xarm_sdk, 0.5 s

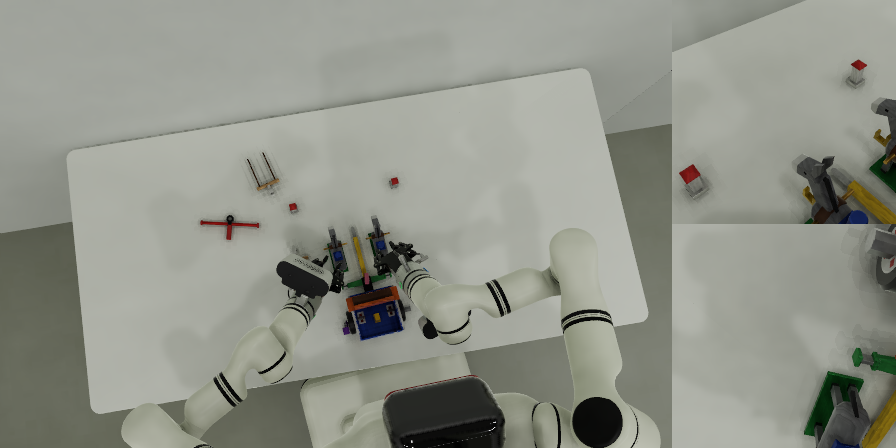R 347 -49 104, 48 13 -87, -27 96 -1, 25. L 347 72 100, 47 -43 -78, -66 -75 1, 24. Camera 222 81 1385, 16 -3 -99, -25 -97 -1
right.set_servo_cartesian([346.8, -49.1, 104.4, -179.7, 29.9, -164.2])
right.set_gripper_position(361)
left.set_servo_cartesian([346.5, 71.7, 100.2, 179.2, -39.1, -41.1])
left.set_gripper_position(347)

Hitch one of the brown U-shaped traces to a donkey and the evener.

right.set_servo_cartesian([347.5, -49.9, 104.7, -179.7, 29.9, -164.3])
right.set_gripper_position(374)
left.set_servo_cartesian([318.8, 105.5, 74.6, 176.8, -29.6, -21.8])
left.set_gripper_position(295)
